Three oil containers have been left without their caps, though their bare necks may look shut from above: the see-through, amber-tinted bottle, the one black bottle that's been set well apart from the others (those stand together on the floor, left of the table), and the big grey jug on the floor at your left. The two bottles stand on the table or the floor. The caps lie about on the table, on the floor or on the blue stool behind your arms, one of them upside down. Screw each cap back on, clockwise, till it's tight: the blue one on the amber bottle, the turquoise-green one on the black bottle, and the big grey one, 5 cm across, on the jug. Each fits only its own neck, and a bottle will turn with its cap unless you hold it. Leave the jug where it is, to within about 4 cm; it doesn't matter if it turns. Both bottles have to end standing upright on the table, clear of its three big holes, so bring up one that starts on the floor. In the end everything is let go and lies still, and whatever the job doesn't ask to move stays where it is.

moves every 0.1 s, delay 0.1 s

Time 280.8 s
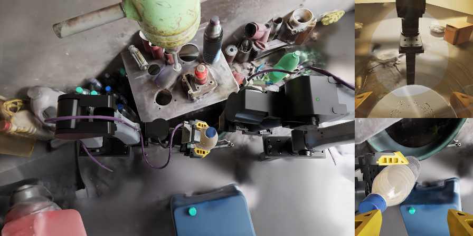C573 R527649288468594512594533496060 L511680283598519491492498400069

R487504552522495513507 L468486529496500500490
R487504552523495513507 L469489527497499500490
R488503552523496513500 L468493525497499501490
R488501552524496513507 L468497525497499503490
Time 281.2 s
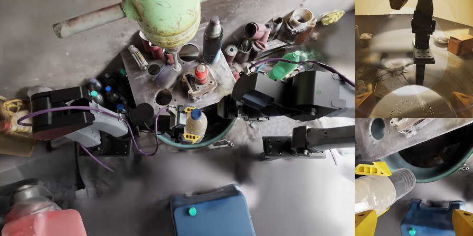C573 R526653301459588524591541505068 L503670294599510495495498400069

R488499552525495513507 L467500526498498503490
R489498551525495513500 L467502527498497504490
R490495549525495513506 L467508526498496505490
R491493547525495513506 L466513526498496506490
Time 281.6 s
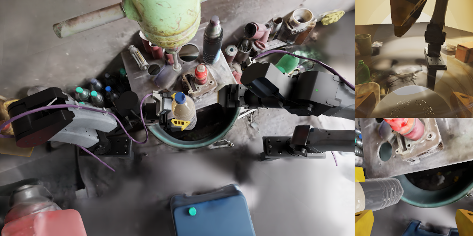C573 R527657314451579537587546516076 L494663304600503501501500400069

R491490545525494513500 L466516526498495507490
R492489544525494513507 L466518527497494507490
R492487544525493512507 L466518526497494507490
R493486543526493512500 L467518526497493507490
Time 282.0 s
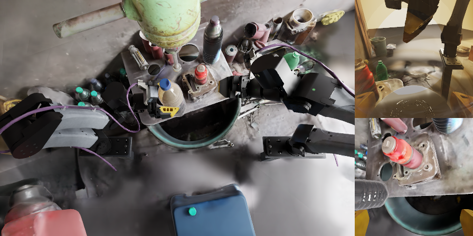C573 R528659325445569548584548526085 L484661316599501510510505401069

R491484532521494511500 L476520514495496507490
R492483531521493510500 L477520513494496506490
R494483533523493510500 L474520517494494506490
R500487539524494509500 L468518526494491505490
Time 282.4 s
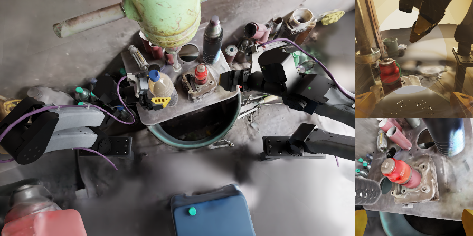C573 R529659334440558554580548537087 L477660324598500517517509402069

R497489529520494507500 L476517519494492505490
R495488529521493506506 L477516516493493504490
R496488530522492506506 L475516518493493504490
R502493536524493505500 L469516526493490503490
